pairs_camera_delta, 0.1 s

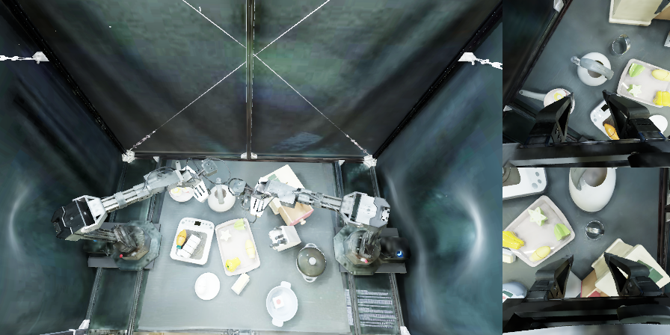R 18 149 1159, -24 35 91, 29 -87 41, 60. L -195 87 1156, 27 22 94, 60 72 -35, 57. Camera 1237, 1 -44 -90

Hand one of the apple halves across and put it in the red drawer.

R: position x=-16 y=+23 z=-3 rotation rx=-0.4 ry=-1.9 rz=-3.9 grip=+1 | L: position x=-26 y=-1 z=+21 rotation rx=-1.5 ry=-2.2 rz=-0.1 grip=+1
